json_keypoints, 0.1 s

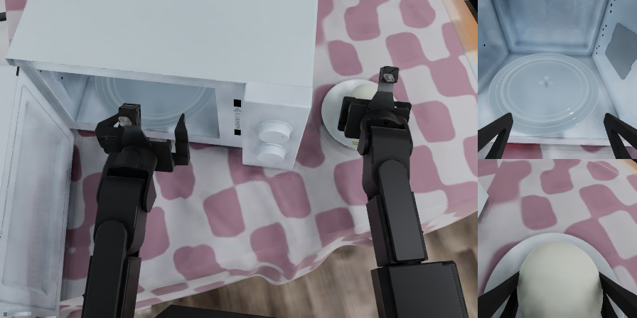R 567 -155 45, 80 1 -61, 1 -100 0, 73. L 449 232 119, 95 1 -33, 2 -100 3, 99. Camera 110 41 795, 38 5 -92, 12 -99 0
{"right": {"points": [471.3, -155.5, 118.0, 566.4, -108.1, 45.2, 567.3, -201.4, 45.5]}, "left": {"points": [335.1, 230.6, 157.8, 449.7, 172.1, 120.4, 447.5, 291.1, 117.1]}}

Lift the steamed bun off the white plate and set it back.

{"right": {"points": [475.2, -182.1, 139.5, 573.3, -134.6, 71.3, 574.2, -227.1, 70.8]}}
